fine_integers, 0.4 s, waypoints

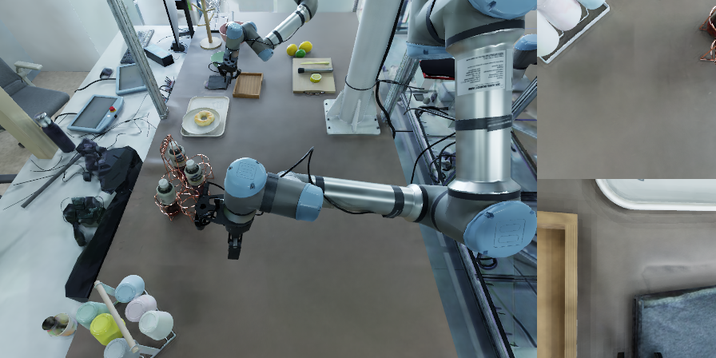R 674 -288 25, 25 -2 -97, 97 -5 25, 27. L 480 808 287, 21 0 -98, 3 -100 1, 88. Camera 351 1114 1009, 5 -58 -82, -100 -4 -3
67371,-28811,2456,21363,20236,2531,2728,48006,80809,28718,31163,547,3250,8750

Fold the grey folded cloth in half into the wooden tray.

67452,-28770,1874,21356,20173,2621,2773,48006,80809,28718,31163,547,3250,8752
